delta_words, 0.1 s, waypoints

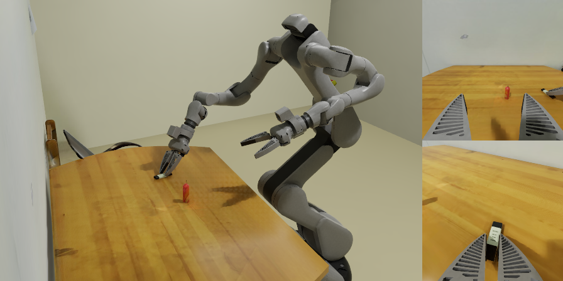R -212 816 1817, -44 72 -53, -77 0 64, 25. L 150 612 1577, -88 35 -31, -34 -2 94, 119. Camera 839, 0 34 94, 100 0 0

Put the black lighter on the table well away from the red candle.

R up 15 tipaway 0 open 36 L close 1
